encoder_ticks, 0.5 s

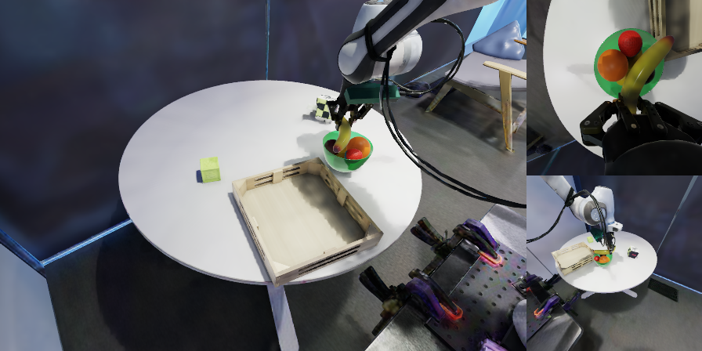R joints -8 33 -6 -110 4 146 16, 625 -156 109, 5 -2 -100, 52 85 0, 34. Camera 208 491 601, 56 -44 -70, -61 -79 1
1958,2424,1979,802,2097,3704,2231,34

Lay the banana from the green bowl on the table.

1964,2366,1971,792,2086,3653,2238,0
